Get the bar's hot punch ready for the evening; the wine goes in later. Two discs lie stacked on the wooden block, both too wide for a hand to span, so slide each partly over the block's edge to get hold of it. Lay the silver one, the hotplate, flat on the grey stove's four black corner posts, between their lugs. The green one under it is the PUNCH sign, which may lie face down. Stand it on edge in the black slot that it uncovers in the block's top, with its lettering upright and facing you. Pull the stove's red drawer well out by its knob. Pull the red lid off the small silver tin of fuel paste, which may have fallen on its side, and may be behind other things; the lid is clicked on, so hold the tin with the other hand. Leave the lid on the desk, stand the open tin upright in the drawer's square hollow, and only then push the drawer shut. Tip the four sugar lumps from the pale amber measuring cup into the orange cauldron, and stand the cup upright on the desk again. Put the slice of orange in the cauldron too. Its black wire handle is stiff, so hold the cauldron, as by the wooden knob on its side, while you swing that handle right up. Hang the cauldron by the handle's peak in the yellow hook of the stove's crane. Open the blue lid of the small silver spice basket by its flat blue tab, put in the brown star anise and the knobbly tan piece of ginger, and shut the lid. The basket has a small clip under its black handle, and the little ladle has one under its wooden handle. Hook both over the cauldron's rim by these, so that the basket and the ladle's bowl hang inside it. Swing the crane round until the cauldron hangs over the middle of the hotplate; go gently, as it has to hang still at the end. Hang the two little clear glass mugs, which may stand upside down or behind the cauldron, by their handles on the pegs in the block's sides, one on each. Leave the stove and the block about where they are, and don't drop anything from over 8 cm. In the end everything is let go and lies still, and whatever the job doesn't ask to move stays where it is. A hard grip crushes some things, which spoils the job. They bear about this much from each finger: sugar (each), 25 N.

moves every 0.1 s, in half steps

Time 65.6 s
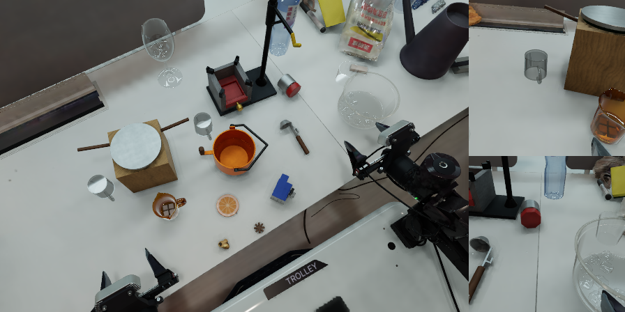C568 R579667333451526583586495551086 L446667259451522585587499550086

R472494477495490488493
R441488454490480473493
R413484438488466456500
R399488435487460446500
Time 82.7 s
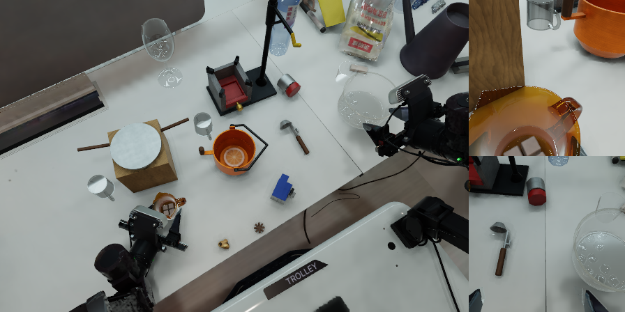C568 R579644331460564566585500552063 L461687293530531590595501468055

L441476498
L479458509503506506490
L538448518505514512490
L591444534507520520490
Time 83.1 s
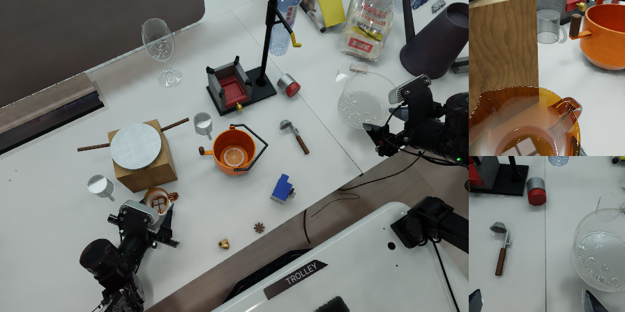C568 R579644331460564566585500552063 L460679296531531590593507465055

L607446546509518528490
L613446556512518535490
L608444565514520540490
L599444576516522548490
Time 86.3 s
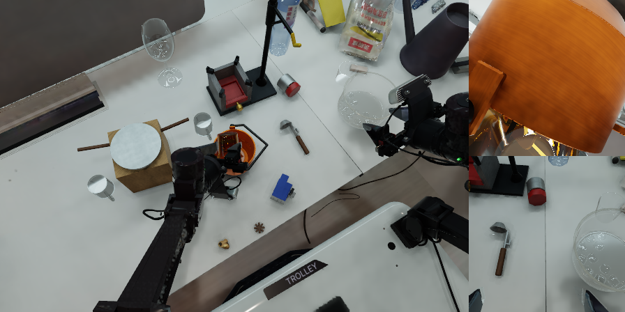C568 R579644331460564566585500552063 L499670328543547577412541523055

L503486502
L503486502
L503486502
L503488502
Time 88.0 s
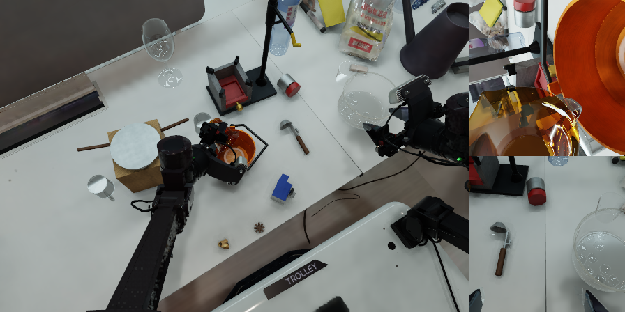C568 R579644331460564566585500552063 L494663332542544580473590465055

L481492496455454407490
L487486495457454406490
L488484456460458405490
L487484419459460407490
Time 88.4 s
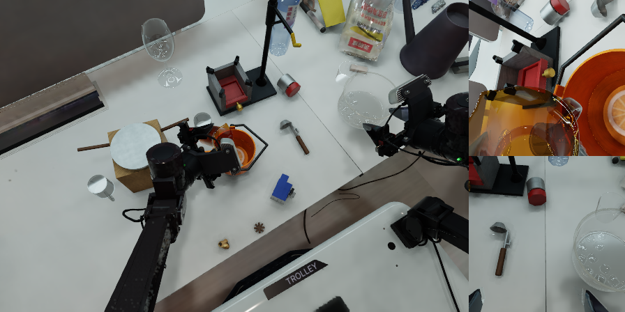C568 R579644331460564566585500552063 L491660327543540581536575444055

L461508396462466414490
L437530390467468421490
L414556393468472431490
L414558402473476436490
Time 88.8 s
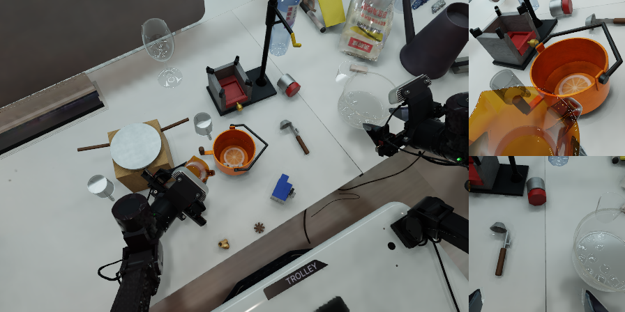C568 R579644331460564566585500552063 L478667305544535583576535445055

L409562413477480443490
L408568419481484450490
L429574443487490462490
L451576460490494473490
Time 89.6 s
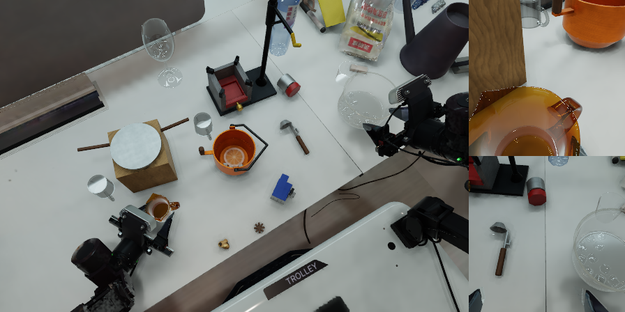C568 R579644331460564566585500552063 L458686292543532585589503454055

L508506493499502497523
L508508493498502496523
L507510492496502495516
L507510492496502495500
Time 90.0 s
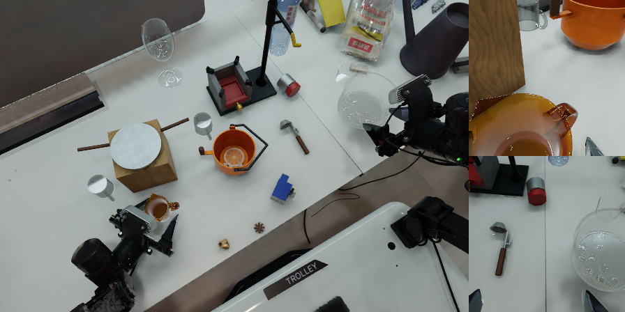C568 R579644331460564566585500552063 L458686291544531584588503453077

L506510494
L503508495
L502504497
hold
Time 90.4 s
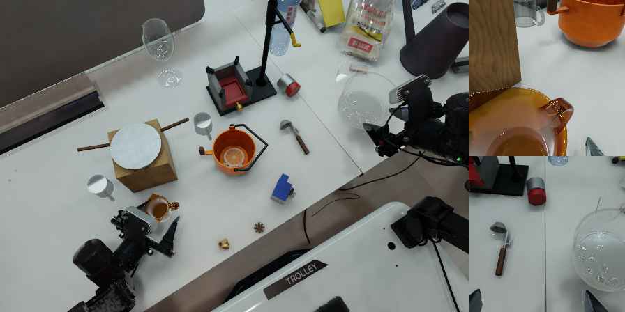C568 R579644331460564566585500552063 L459687291545531584588502453077

hold
hold
hold
R482522492500484504460 L484490472
R462542485499468509460 L469482445
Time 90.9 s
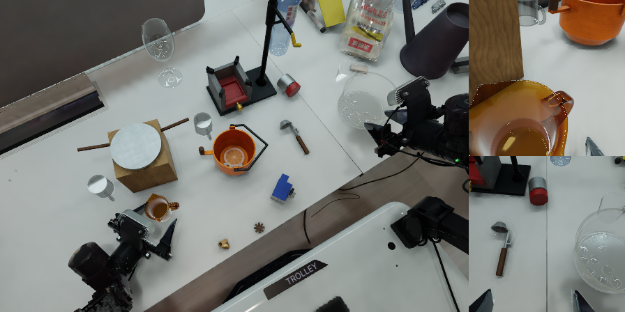C568 R577647330456563564583501555038 L456686288544531584588502453077

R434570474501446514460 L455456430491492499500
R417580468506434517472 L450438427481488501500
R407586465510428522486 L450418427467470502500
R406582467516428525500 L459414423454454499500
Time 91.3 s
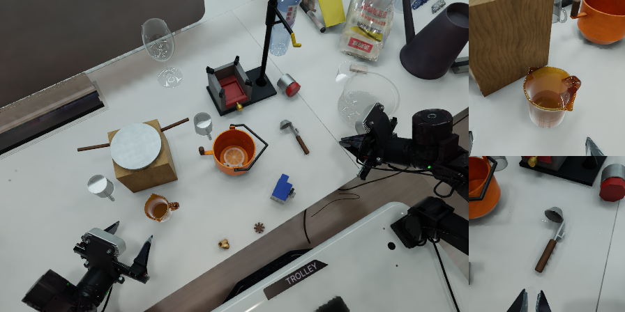C568 R563666325429558541555509583000 L446671275530543585594500467077

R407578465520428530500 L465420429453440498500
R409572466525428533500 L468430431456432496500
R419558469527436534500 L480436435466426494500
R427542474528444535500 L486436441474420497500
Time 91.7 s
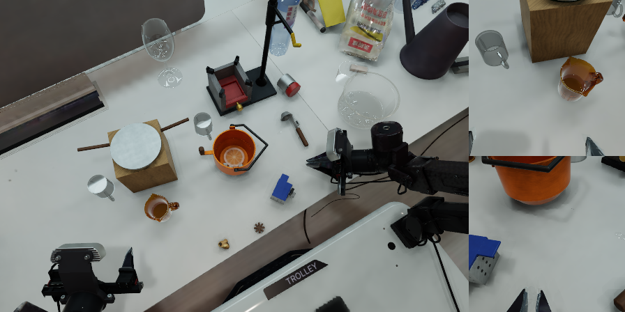C568 R548684319410543511516509598000 L441655263494562578600499509077

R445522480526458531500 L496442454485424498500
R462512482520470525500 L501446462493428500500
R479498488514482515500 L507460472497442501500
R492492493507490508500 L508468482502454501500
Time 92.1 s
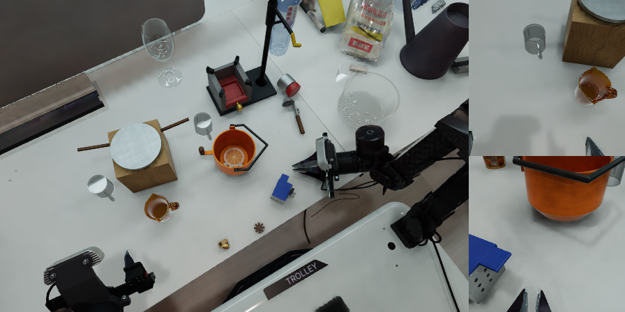C568 R541688317405532500500500600000 L444646257466564568590502543077

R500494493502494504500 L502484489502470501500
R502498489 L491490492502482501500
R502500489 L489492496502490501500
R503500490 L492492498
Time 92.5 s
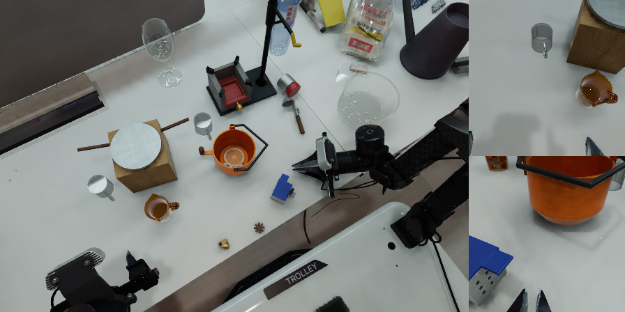C568 R541687317405531499499499600000 L445645257461565566587501550077

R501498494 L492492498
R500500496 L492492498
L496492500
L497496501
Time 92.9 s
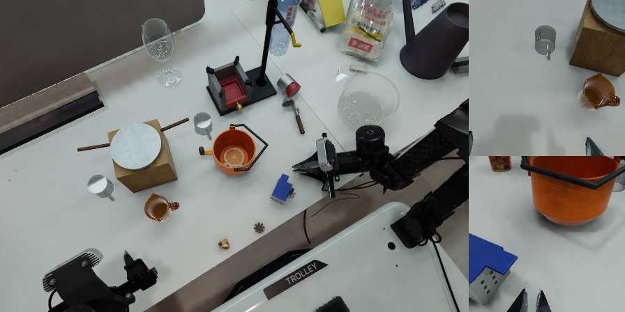C568 R541687316405531498498499600000 L444644256460564565586501552077

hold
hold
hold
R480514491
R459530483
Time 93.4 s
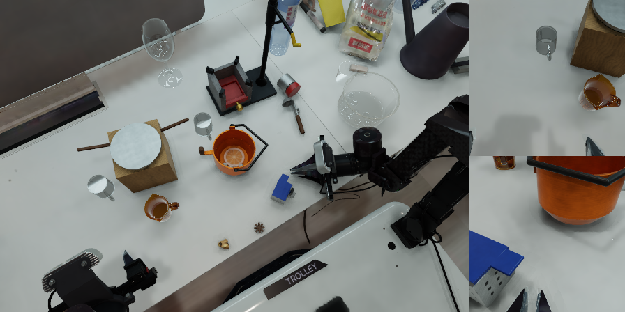C568 R539690314405531496496500600000 L444644256459564565585501552077

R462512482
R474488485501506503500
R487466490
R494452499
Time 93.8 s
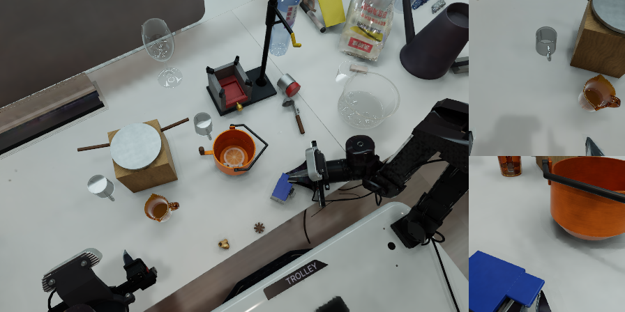C568 R534686311404529497496498600000 L444644256459564565585501552077

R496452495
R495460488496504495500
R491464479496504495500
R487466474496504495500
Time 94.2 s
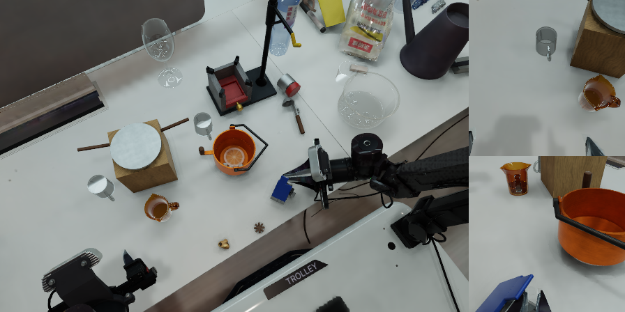C568 R532676307404529496496498600000 L444644256459564565585501552077

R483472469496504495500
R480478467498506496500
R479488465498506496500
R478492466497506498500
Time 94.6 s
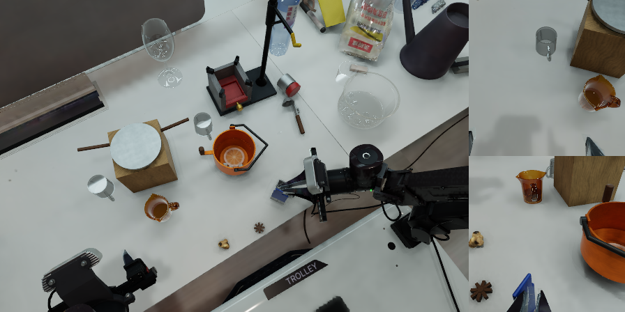C568 R529673298405530495495499600000 L444644256459564565585501552077

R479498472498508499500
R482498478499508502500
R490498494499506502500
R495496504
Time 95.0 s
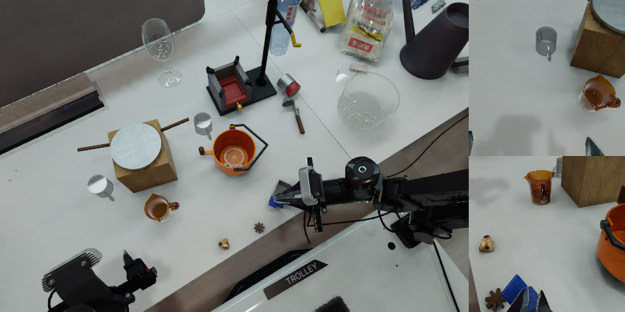C568 R526673293405531496496500600000 L444644256459564565585501552077

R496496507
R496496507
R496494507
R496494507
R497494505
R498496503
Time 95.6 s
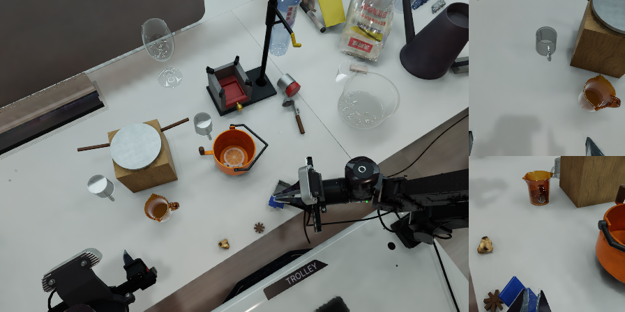C568 R526673294405531497497500600000 L444644256459564565585501552077

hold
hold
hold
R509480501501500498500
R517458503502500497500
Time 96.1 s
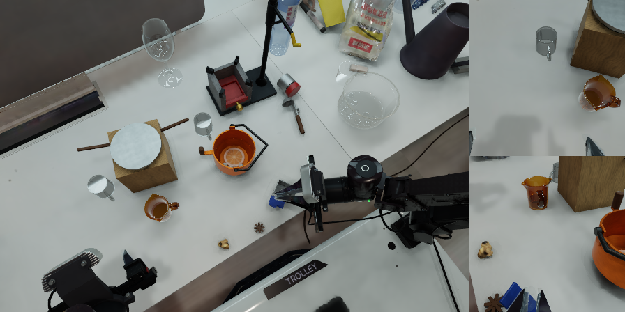C568 R526669294404529498498499600000 L444644256459564565585501552077

R503466499504498489540
R487486495502496480540
R468492491504494472539
R457488491508492466519
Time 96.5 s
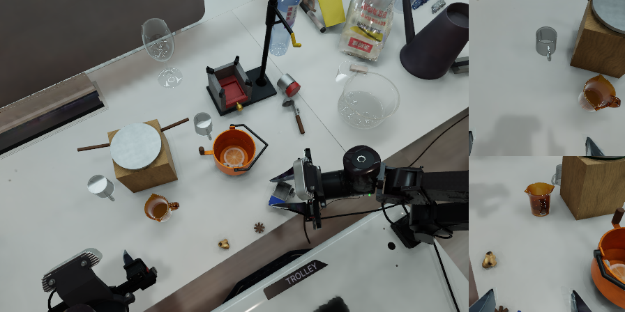C568 R522662294408538496495497600047 L444644256459564565585501552077

R452502486513486454506
R458518480518482446500
R468540475523476437500
R476552474525470433500
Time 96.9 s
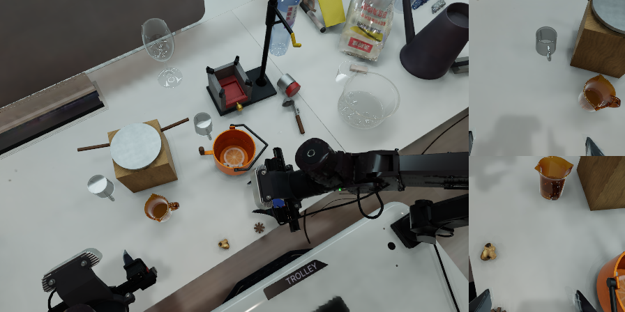C568 R511662290426567492480490598050 L444644256459564565585501552077

R490564473527464430500
R500566472528460431500
R516568472528454431500
R528570472527452433500
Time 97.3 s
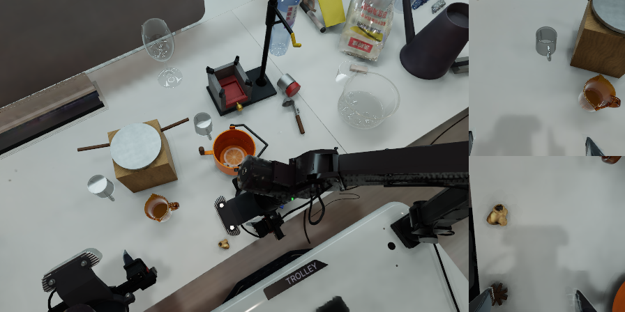C568 R508673285462592492452488587050 L444644256459564565585501552077

R545562475526452439500
R555552476523454444500
R558534483516464456500
R558524487511472465500
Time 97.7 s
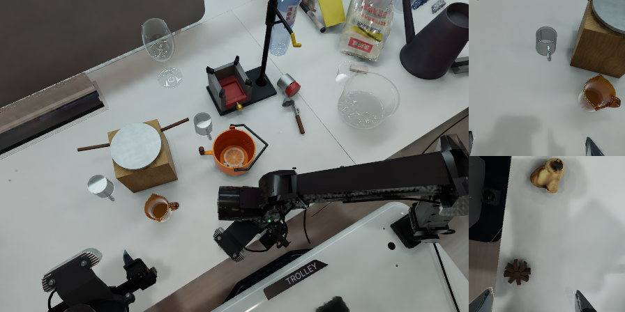C568 R515681281492600498429496570050 L444644256459564565585501552077

R540510495508484479500
R522504499504492489500
R513502501501496494500
R512502500499498495500
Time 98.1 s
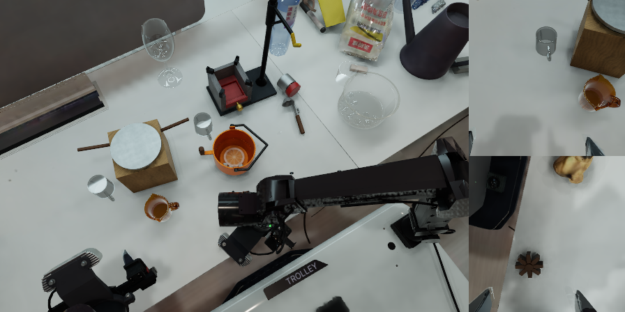C568 R517682281497600500426498567050 L444644256459564565585501552077

R512502500499498495500
R512504500499498495500
R509502501
R506502501
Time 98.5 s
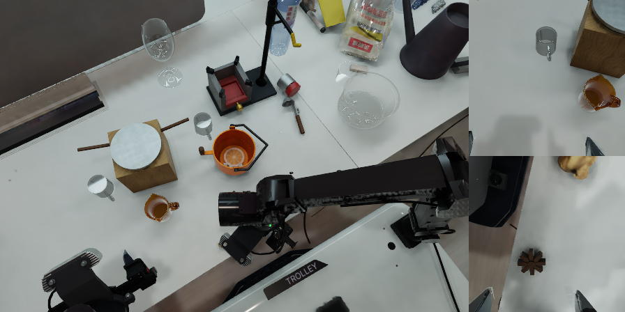C568 R518682281498600500425499566050 L444644256459564565585501552077

R504502500
hold
hold
R503528499
R503558499
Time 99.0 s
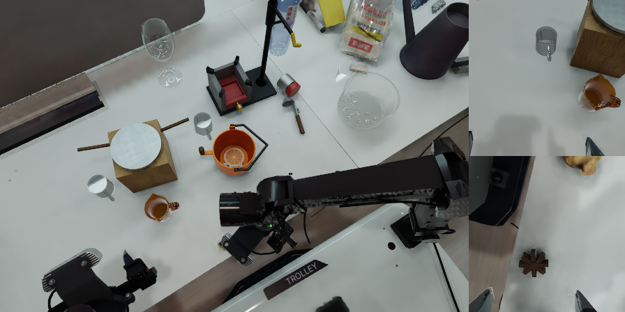C568 R519686281500600500425500566050 L444644256459564565585501552077

R498560499
R491548499
R489522498
R494508499
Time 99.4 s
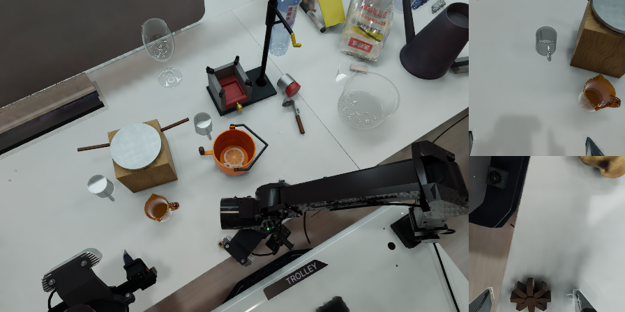C568 R519694281500600500425500566050 L444644256459564565585501552077

R496500500501500503462
R497500498502500501462
R497498498502500501477
R498498499500500500487
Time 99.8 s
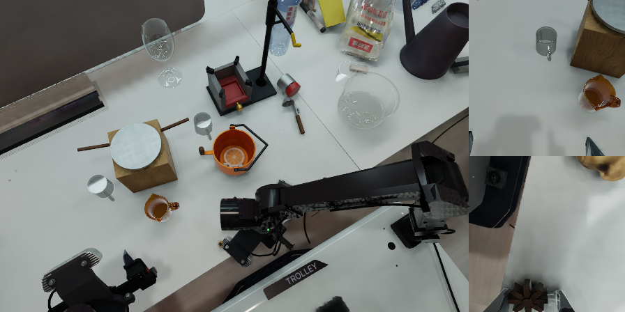C568 R519694281500600500425499566026 L444644256459564565585501552077

R497498501500500500487
R497500501500500500487
hold
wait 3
R476490514
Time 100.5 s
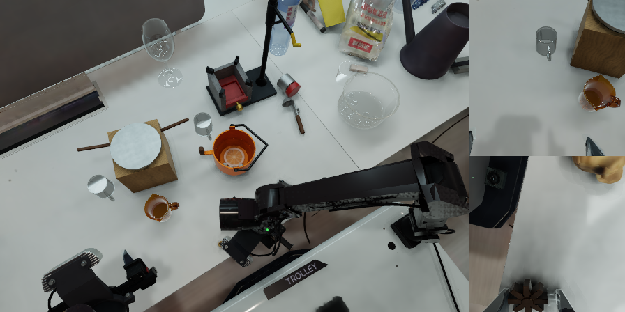C568 R518693281500600500425499566026 L444644256459564565585501552077

R452478528
R455448541500506500490
R477424547500512500490
R515402555499532497490
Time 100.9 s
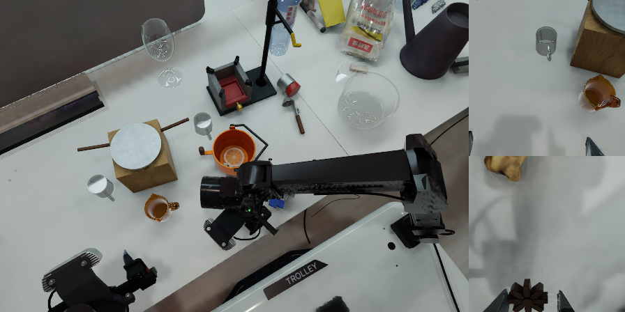C568 R510683290498600501430498571026 L444644256459564565585501552077

R542394559498550496490
R561414563498574499490
R568444562497590501490
R569488549497598498490
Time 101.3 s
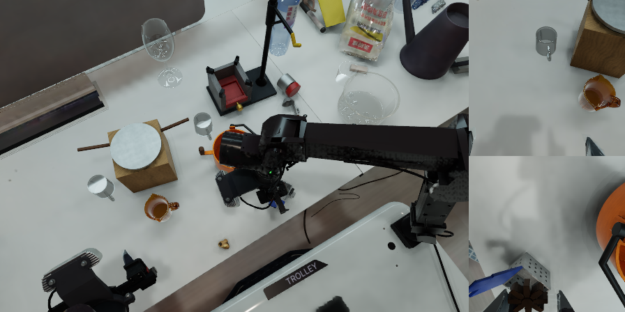C568 R521669302500600501471499596026 L444644256459564565585501552077

R564514537496600500490
R554530515496598502490
R546532501500598504490
R525542489500572504490
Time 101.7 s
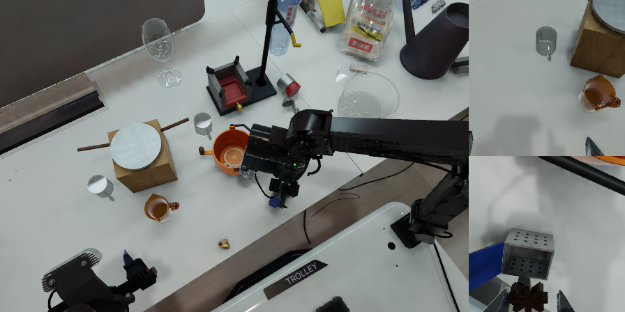C568 R533675304501600500529499596026 L444644256459564565585501552077

R509552484500548504490
R497550489500524504490
R492542493500510504490
R491524499
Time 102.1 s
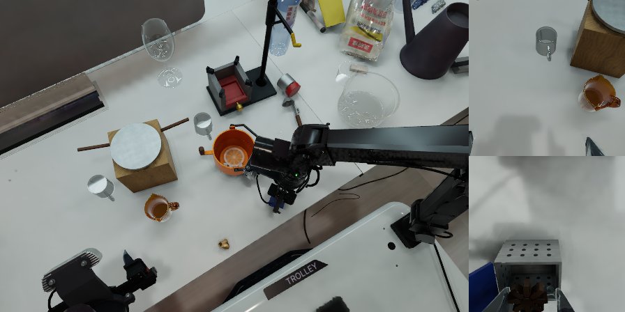C568 R534683302500600500543500590026 L444644256459564565585501552077

R496510500
R498502499501500503514
R498500499501500503508
hold
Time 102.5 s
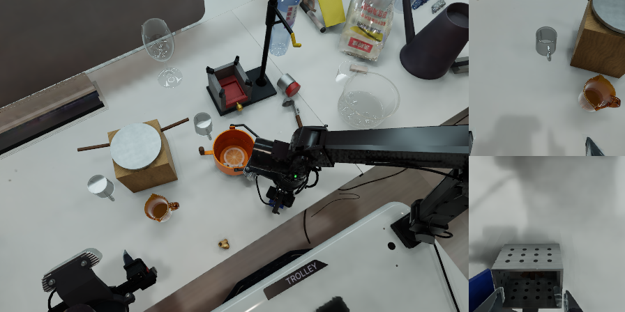C568 R534684302500600500544500590034 L444644256459564565585501552077

hold
hold
hold
hold
